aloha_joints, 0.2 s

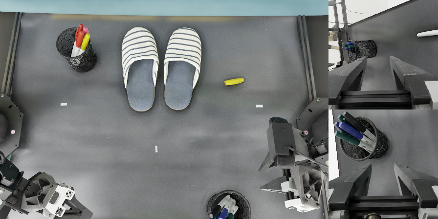R joints 30 -37 54 -5 39 41, -122 -224 163, -22 51 -83, 95 -7 -30, 32. L joints -33 -21 51 34 5 41, -196 142 184, -41 -71 -57, 7 60 -80, 31. Camera -159 -21 784, 28 1 -96, 2 -100 -1
[-0.577, -0.360, 0.891, 0.590, 0.093, 0.714, 0.48, 0.520, -0.643, 0.937, -0.094, 0.686, 0.715, 0.49]

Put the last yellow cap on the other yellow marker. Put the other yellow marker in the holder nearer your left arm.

[-0.614, -0.348, 0.874, 0.605, 0.157, 0.780, 0.49, 0.432, -0.657, 0.913, -0.078, 0.763, 0.826, 0.49]
